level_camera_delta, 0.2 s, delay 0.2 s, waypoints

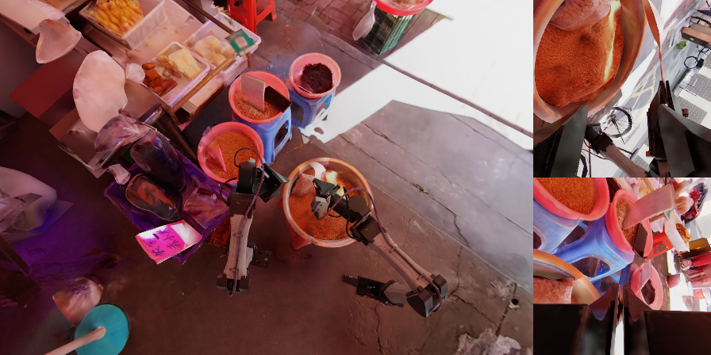R 190 887 248, -74 19 64, 30 -76 57, 5. L 56 884 235, 58 66 48, 49 -75 44, 68. Camera 1671, 0 96 29, 100 0 0

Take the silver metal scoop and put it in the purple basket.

R497496498503499501495 L588497543477514467510
